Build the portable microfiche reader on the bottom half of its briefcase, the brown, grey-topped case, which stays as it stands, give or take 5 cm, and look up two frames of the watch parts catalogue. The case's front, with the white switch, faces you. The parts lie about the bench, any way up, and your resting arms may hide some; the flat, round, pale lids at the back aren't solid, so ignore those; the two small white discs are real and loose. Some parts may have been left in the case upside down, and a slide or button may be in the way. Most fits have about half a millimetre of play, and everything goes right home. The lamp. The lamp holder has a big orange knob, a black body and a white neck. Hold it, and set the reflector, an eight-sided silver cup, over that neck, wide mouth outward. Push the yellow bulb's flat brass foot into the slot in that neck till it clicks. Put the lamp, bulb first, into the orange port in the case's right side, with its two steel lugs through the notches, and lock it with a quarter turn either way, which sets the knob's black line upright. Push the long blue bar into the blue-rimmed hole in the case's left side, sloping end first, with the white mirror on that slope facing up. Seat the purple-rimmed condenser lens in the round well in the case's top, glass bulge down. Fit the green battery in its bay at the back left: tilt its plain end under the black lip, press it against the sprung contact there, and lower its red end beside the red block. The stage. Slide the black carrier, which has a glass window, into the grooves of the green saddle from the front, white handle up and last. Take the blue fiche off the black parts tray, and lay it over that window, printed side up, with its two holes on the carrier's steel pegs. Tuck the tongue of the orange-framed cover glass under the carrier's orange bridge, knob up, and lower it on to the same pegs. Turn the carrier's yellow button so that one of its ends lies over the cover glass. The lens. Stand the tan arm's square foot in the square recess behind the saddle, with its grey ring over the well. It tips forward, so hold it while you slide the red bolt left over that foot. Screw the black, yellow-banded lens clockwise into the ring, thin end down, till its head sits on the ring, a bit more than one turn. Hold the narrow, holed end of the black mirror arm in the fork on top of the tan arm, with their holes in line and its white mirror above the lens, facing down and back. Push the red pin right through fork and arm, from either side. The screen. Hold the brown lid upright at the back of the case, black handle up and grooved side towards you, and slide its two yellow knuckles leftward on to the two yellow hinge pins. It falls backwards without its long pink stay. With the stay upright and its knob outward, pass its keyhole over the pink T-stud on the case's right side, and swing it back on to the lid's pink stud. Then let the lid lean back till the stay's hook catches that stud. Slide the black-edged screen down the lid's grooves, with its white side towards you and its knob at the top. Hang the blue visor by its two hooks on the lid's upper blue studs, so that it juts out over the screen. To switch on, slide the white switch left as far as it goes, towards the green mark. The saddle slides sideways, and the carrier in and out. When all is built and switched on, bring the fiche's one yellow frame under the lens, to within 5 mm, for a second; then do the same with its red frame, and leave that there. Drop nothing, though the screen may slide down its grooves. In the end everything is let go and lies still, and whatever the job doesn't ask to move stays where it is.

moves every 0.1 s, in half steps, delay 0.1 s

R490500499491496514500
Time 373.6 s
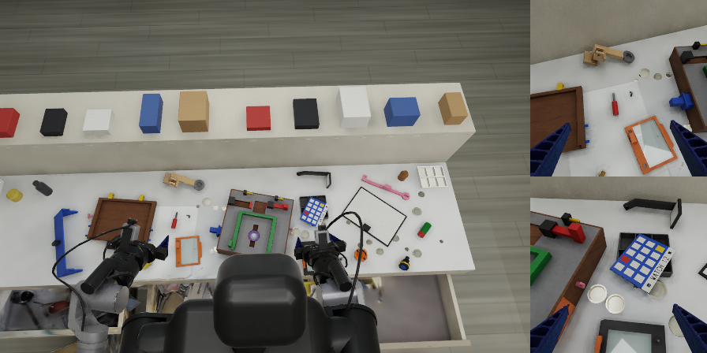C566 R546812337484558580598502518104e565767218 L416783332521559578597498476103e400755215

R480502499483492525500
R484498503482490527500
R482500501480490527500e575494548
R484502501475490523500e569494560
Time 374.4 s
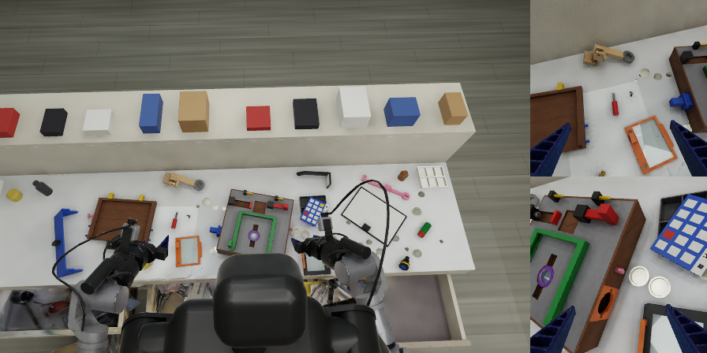C566 R537813336454571553589541522080e584767239 L416783332521559578597498476103e400755215

R476502503466492502460
R470500502466492496460
R472502500466494490464
R470500502469498484479
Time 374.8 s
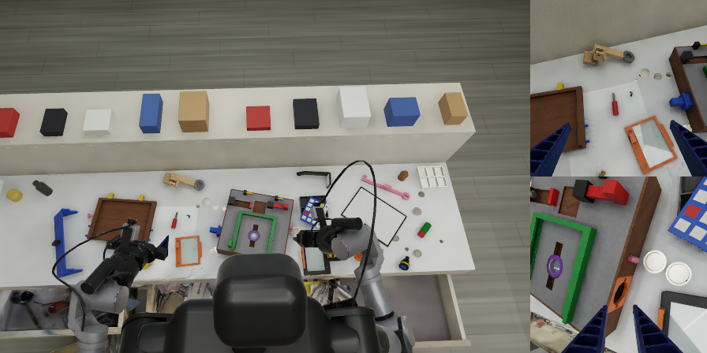C566 R531814335452582531588546515020e585767258 L416783332521559578597498476103e400755215

R472502500471502478493
R470500500475504477500
R472500500477508475500e481470589
R474502501479510473500e481464585
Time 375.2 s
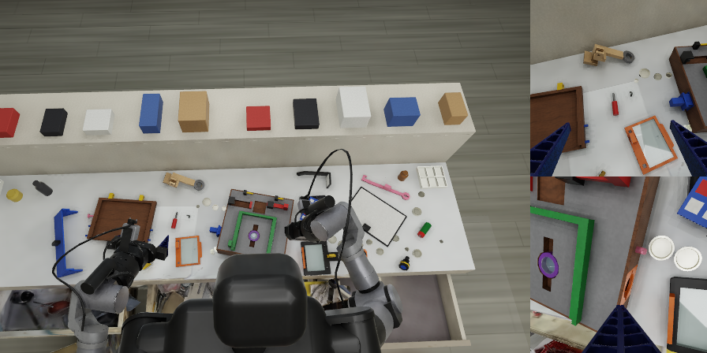C566 R526814335466593513594534502002e579765276 L416783332521559578597498476103e400755215

R478502499484510469500
R476502499486514469500
R476500499488516471500e454472564
R484512501491514475500e471470550
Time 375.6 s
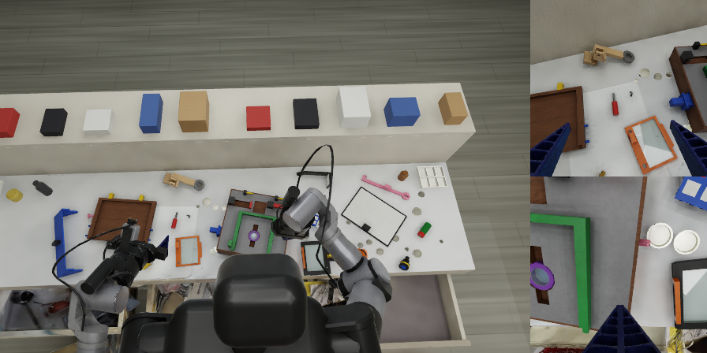C566 R522815334486599504598515491002e573761290 L416783332521559578597498476103e400755215

R492520502497508482500
R492520500497508488500
R494516500498504494500e499482518
R500514502e515478517
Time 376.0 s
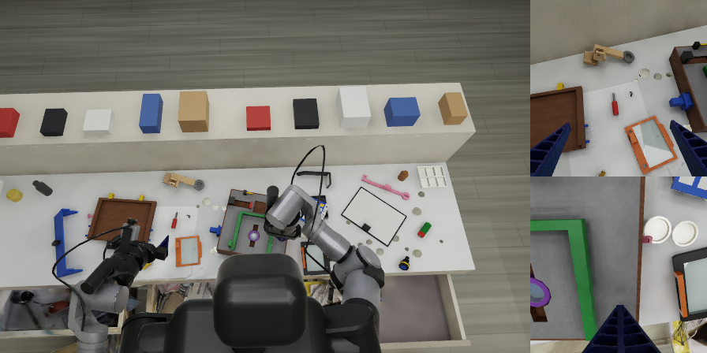C566 R519818334499600500598501481002e567757297 L416783332521559578597498476103e400755215

R506514502
R500514498
R500514498
R502512500e515476517
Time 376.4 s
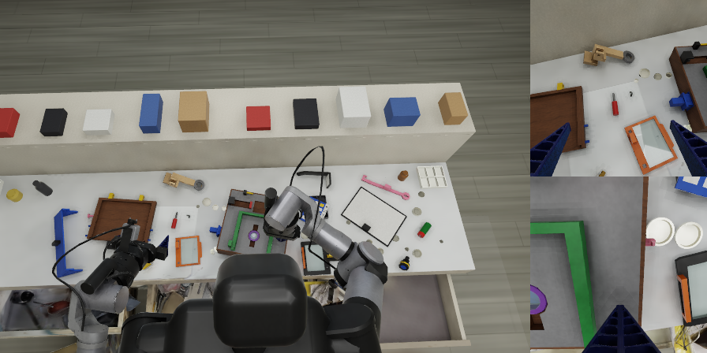C566 R519821334500600501598500481002e569755299 L416783332521559578597498476103e400755215

R500506500e515474519
R506500504
hold
hold
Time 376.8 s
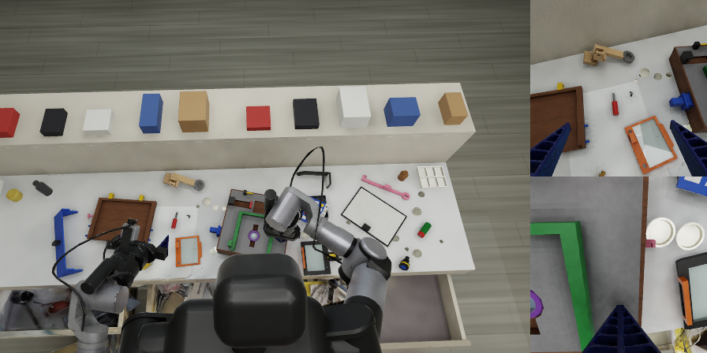C566 R519822334500600501598500481002e571752301 L416783332521559578597498476103e400755215

hold
R500504500
hold
hold
hold
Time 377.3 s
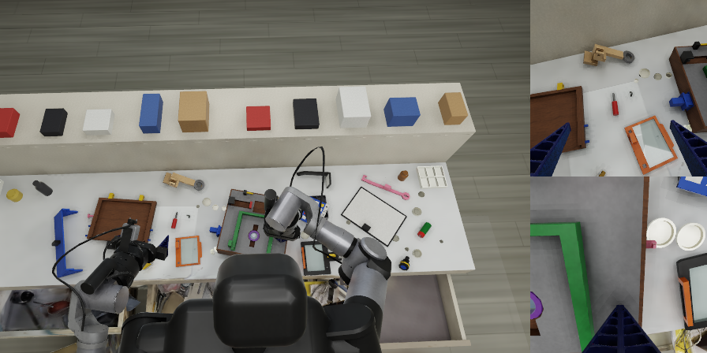C566 R519822334500600501598500481002e570752301 L416783332521559578597498476103e400755215

R500514500
R500516500
R500514498498500500505
R500514498498500500505e496506496
R502512498
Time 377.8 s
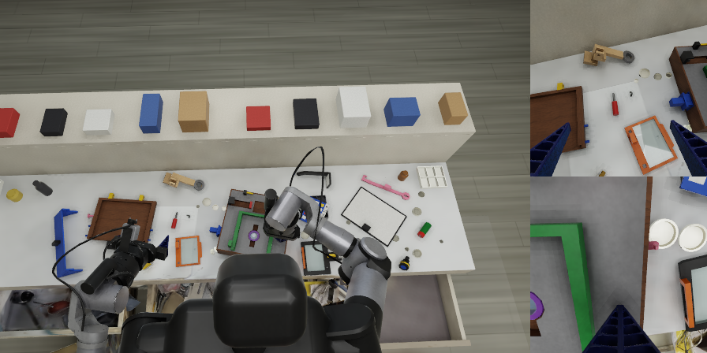C566 R519822334500600500598500482002e570752301 L416783332521559578597498476103e400755215

R502522500e496508494
R502514496
R502526498e496508494
R504518496
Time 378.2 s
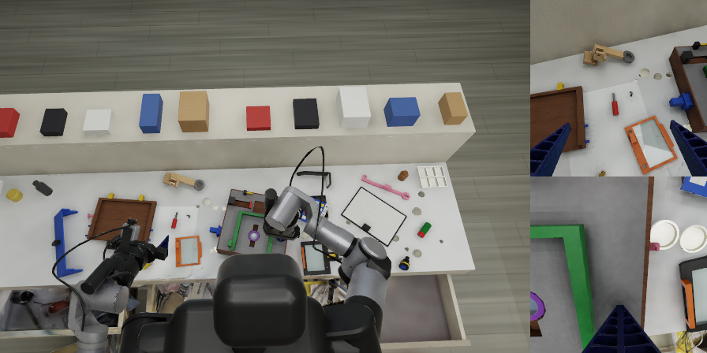C566 R518822335499600501598501482002e570752301 L416783332521559578597498476103e400755215

R504532496e496510494
R500500500500500500500
R500500500
R502494498
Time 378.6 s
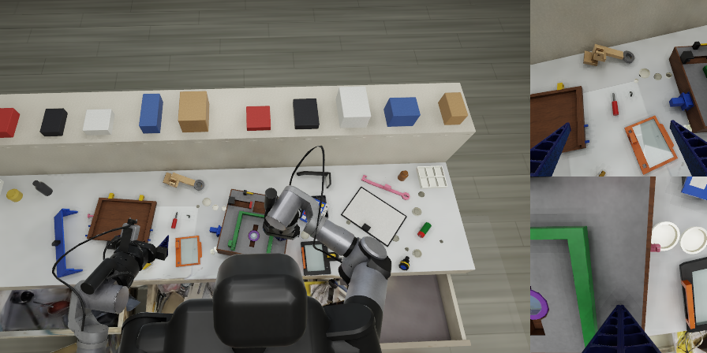C566 R518822336499600501598501482002e570752301 L416783332521559578597498476103e400755215

R498492502
hold
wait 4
L516510505496514508500
L530518510489526517500
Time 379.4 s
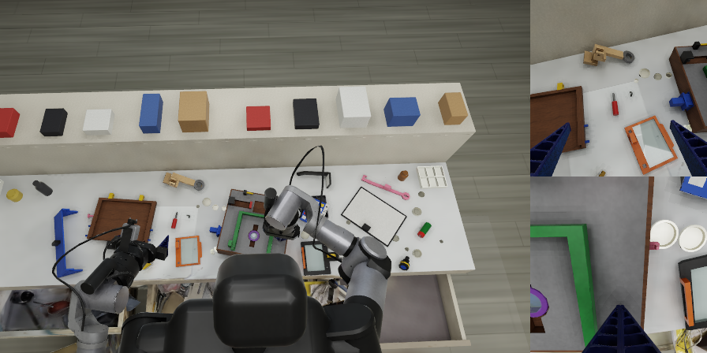C566 R518821335499600501598501482002e570752301 L416784332521560577597499474103e399755216

L535522512487532519500
L535520512489532519500
L535522512489532519500
L537522512489532519500
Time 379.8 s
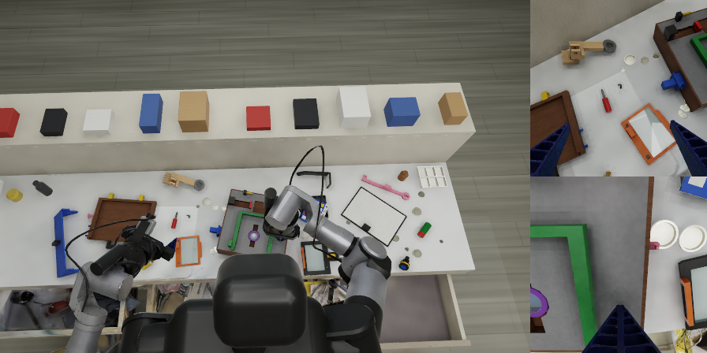C566 R518821335499600501598501482002e570752301 L422788334527569567589507456103e391752225

L537522512487532519460
L535522512487532519460
L535520512489532519460
L535522512489530519471
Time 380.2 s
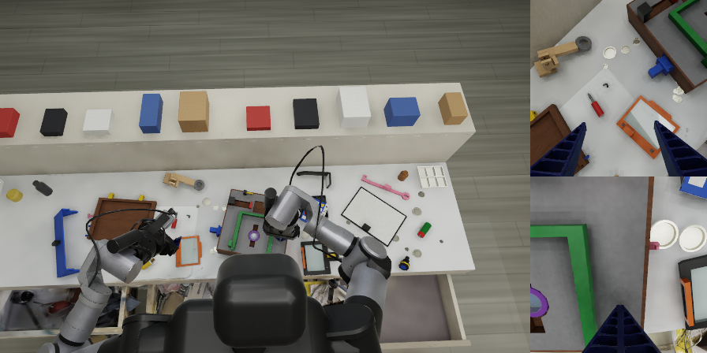C566 R518821335499600501598501482002e570752301 L431793336531579552573515433065e385749243

L535522512487532519483
L533520512487532519494
L533520512489530519500
L535520512489532519500
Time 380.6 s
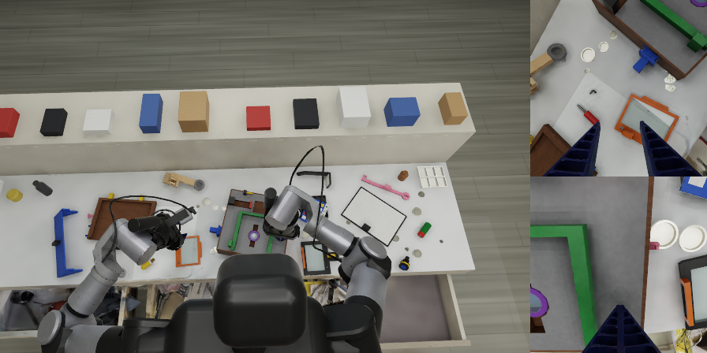C566 R518821335499600501598501482002e570752301 L438797338530588538553518417042e385747260

L535522512489532519500
L535520514487530519500
L535522512487532519500
L535520514489532519500
